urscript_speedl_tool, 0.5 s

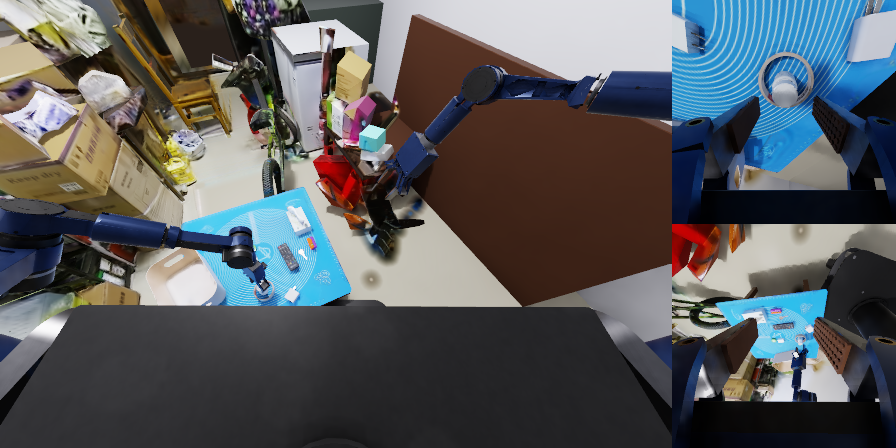R 157 505 457, -39 92 -1, 25 10 -96, 58. L -305 857 260, -11 98 -14, 80 0 -60, 55. Base. Camera 947, 1 84 54, 100 -1 0

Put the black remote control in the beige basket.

speedl(in_tool([0.000, 0.000, 0.000, 0.00, 0.00, 0.00]), a=5) # right
rq_move(56) # right
speedl(in_tool([-0.001, -0.002, -0.020, 0.00, 0.00, -0.02]), a=5) # left
rq_move(17) # left
set_base([0.000, 0.000, 0.000])
